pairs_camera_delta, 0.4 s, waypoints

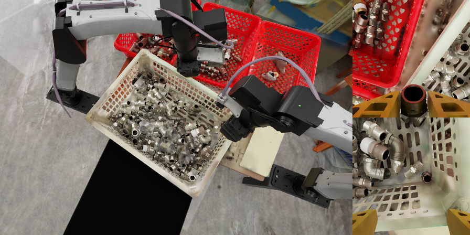R 172 13 624, -23 13 96, 66 -71 25, 61. L 50 -158 650, 19 23 95, -1 97 -23, 22. Camera 769, 1 -27 -96

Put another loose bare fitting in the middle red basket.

R: position x=-109 y=+3 z=+18 rotation rx=+3.0 ry=-3.5 rz=-8.4 grip=+1 | L: position x=+57 y=-54 z=+86 rotation rx=+1.6 ry=+2.9 rz=-1.0 grip=-22
